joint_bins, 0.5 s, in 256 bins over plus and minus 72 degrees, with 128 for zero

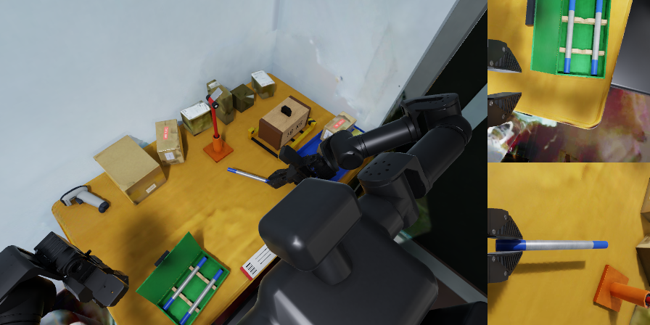R joints -47 -97 85 -141 -80 17 -22, 344 -264 73, 54 28 -79, 47 -88 1, 16. L joints -119 76 -117 -104 9 -48 -93, 335 350 220, -8 -2 -100, -25 97 0, 27. Camera 21 188 1002, 41 -38 -83, -68 -73 0

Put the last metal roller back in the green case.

128 134 127 120 144 139 138 0 128 128 128 128 128 128 128 63
